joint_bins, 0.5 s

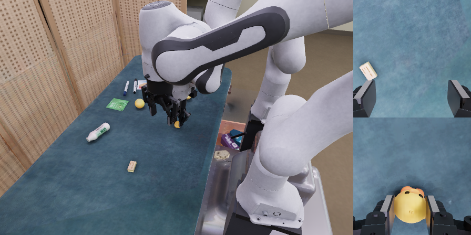R joints 11 18 17 -145 -16 161 109, 388 -16 34, 0 0 -100, -93 37 0, 27. L joints -7 -34 5 -153 3 119 60, 354 240 290, 0 0 -100, -95 32 0, 63. Camera 129 738 767, 25 -71 -66, -94 -34 0

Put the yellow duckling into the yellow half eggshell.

102 100 134 113 155 117 84 1 128 128 128 128 128 128 128 188
